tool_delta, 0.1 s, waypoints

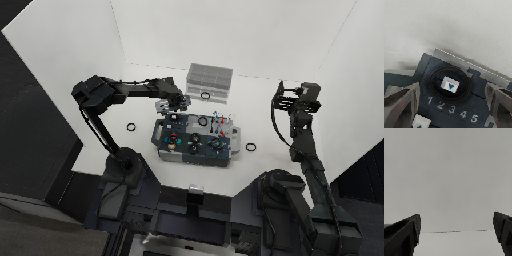R 353 603 584, 12 3 99, 99 6 -12, 67. L -85 838 658, -8 94 32, 97 -1 26, 61. Camera 976, 0 83 56, 100 0 0

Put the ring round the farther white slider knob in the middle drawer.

R501500500500500500500 L495499508501499501506
